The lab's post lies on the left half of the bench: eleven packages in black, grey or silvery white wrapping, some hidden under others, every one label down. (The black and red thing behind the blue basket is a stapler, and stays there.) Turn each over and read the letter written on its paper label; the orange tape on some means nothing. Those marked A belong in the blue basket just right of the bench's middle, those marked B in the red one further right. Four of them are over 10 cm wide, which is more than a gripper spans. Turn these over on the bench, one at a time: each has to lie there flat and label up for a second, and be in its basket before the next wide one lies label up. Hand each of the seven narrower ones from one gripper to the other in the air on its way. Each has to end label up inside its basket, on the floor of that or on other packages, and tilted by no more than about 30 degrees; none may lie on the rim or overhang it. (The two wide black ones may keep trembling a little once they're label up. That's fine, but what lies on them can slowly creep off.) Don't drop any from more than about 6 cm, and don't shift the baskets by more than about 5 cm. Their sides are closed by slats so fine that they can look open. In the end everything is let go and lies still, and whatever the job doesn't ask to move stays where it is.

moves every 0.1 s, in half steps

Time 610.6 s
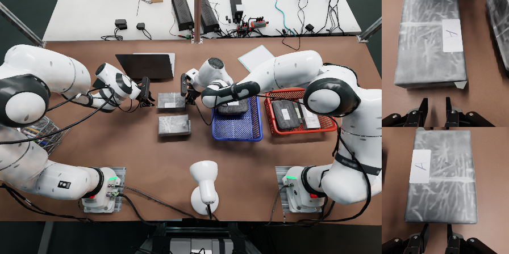C572 R485723364460592499498500600030e599607311 L433724362544590500499500400030e385575291

R476502508 L534510519498494500500
R478502508 L534512521498494500500
R480502508 L530512520498494500500
R484504508 L524512518498494500500
R486506508 L518512518498494500500
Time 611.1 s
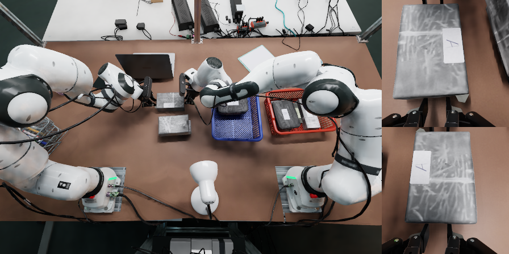C572 R483722364460592499498500600030e598607311 L436724362544590500498500400030e386576292

R488506508 L516510518498494500500
R488506508 L516510518498494500500
R488506508 L516510518498494500500
R488506506 L514510516
R490504504 L514508512
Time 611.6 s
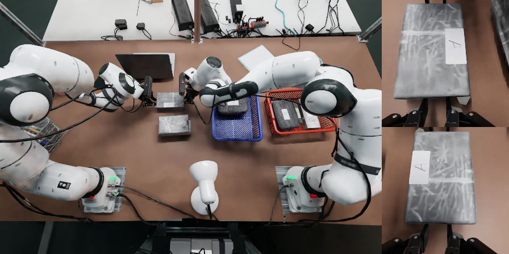C572 R483723365460592499499500600030e597608311 L436725364544590500501500400030e386576293

R490502500 L514506508
R490502498 L512502506
R492500498 L512500504
R492498498 L510498502
R492498496 L510498502
R492498496 L510498502
R492498496 L510498502
R492498496 L510498502
R492498496 L510498502
R492498496 L510498502
R492498496 L510498502
R492498496 L510498502
R496498496 L514482502
R500498496 L516464500
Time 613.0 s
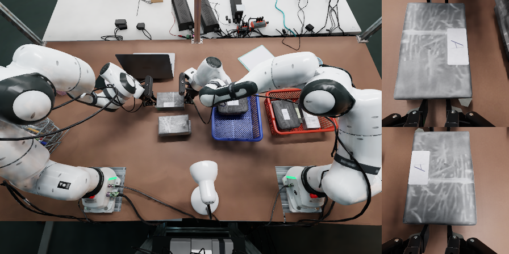C572 R483723365460592499499501600030e597609312 L437725365543590501502500400030e387577294

R506498496 L522446500
R510500496 L528428498
R514502494 L538412495
R518504492 L546400489
R520506488 L554394485
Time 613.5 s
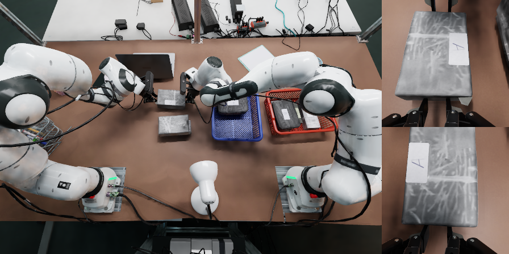C572 R485725367461592500500500600030e598609312 L439718367543590502503500400030e386574290

R522508486 L560396481
R522508484502498506500 L566404479
R522506484502496506500 L568412477
R522506484502496506500 L570422477
R520504484502496506500 L570430477
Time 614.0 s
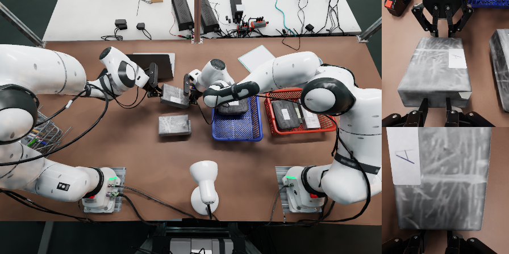C572 R489729367461592500501501600030e599609313 L449703368544590502503501400030e386570282

R518504484502494506500 L568442477
R514502486502494506500 L566450477
R510496486502494506506 L558462477
R508492486502494506506 L554472477
R510492484502494504518 L556480477
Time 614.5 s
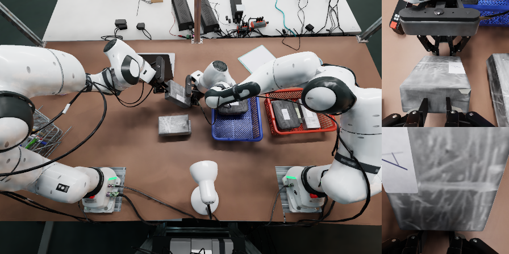C572 R491731367461592500501501600036e600609314 L459694368545589503503502400030e387569279

R512492486502496504513 L554486477
R514492488502496504512 L548494477496504502500
R500500500500500500500 L500500500500500500500
L500500500
L490506500
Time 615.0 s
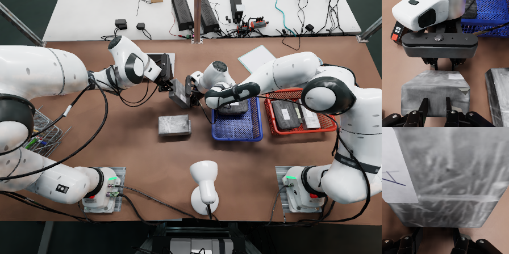C572 R491731366461592500501501600048e600610314 L466690368546589503503502400030e388569278

L492504500
R494498498 L492506498
R494498498 L490506498
R496498496 L490508498
R512494490500498500512 L508514486496504504500
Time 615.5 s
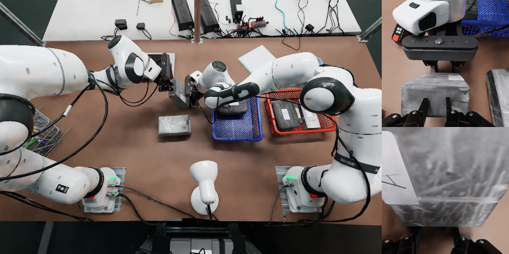C572 R490731367461592500501501600049e600610314 L466690368546589503503502400030e388569278

R526488484500496502512 L524518474494506508500
R546484485500496502526 L544512475494506508500
R566478487500496502515 L560506477494506506500
R578448487500496502528 L562506479494504504500
R586420487500496500515 L558508485496504504500
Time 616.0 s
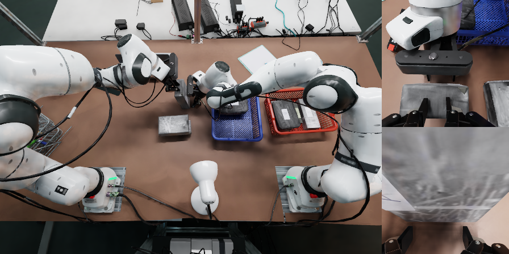C572 R493730367459591500501501600082e602609314 L476688366545589502502501400030e391570279

R576424483500494498513 L532514489496504504500
R576412477502494496500 L524514492496504506500
R579408469500494494500 L518512494498502506500
R577416465498494494500 L516512492498502506500
R585412467496494494500 L510512488496504504500
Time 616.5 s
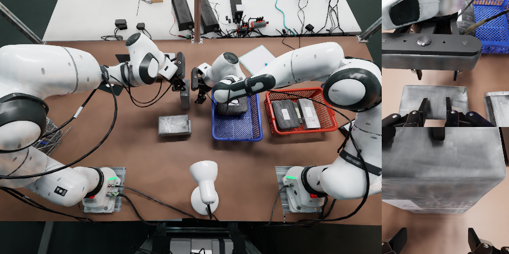C572 R498716369457590502501499600089e610599312 L483688366545589502502501400030e393572282

R591410467496496494500 L502514488498504504500
R589424469496496494500 L494516488498504506500
R589420467498496494500 L494504488498502506500
R589418465498494494500 L496492488498502506500
R579438465498494492500 L496492488496504504500
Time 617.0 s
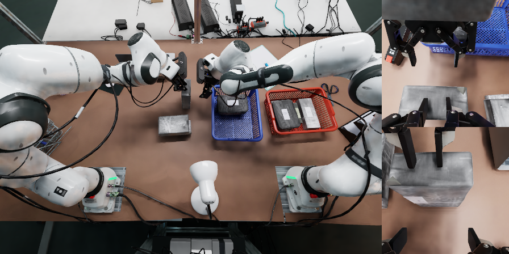C572 R504701369456590501501499600089e617590307 L485687366545589502502501400030e394572282

R571434465498496492500 L496476488496504504500
R563430465498496492500 L496460490498504504500
R553448465480532494500 L474452494
R553468467464568493500 L452448493
R553490469456586491500 L416458493
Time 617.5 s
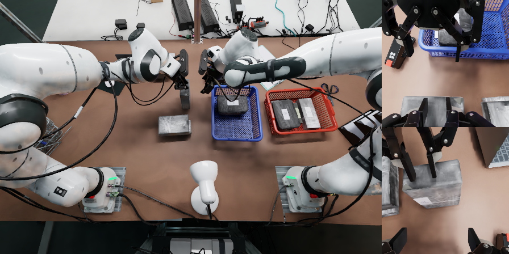C572 R507691368456590500519510598089e619584302 L486683366545589500502500400030e393571281

R550502473458588489500 L388468490
R548506475460586489500 L368480488
R544502475472560492500 L390486480
R544498477474558492500 L392490474
R546494479472562492500 L394490472
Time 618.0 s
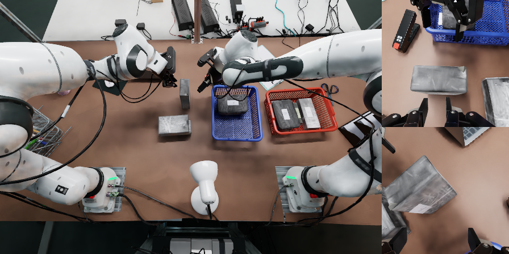C572 R507692368457590499560529575089e617582299 L471682368543590501503500400030e388568277

R548496479466572491500 L386492472
R546494479474558492500 L402490472
R546494479470566492500 L398488472
R546494479464580493500 L396486470
R546494479466576493500 L404486470
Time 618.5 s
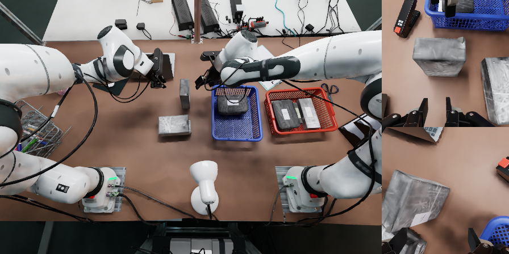C572 R507692368457590499585540535089e614582297 L456684368542591501502500400030e385566273

R532478479474558482500 L426484471
R520464478484540474500 L452482471
R508454482490528470500 L472480472
R512458488496518476500 L480482472
R516464494496514476500 L480482478
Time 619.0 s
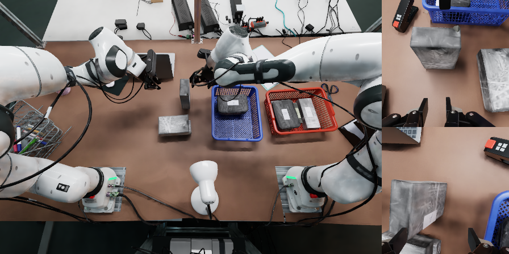C572 R503688365466594499593534512089e609581294 L450684366543590500502499400030e383565271

R526474500498512478500 L482484486
R528478504498512478500 L490488494
R524480504498512480500 L496494500
R522484502498510482500
R518488504498510484500 L504504504
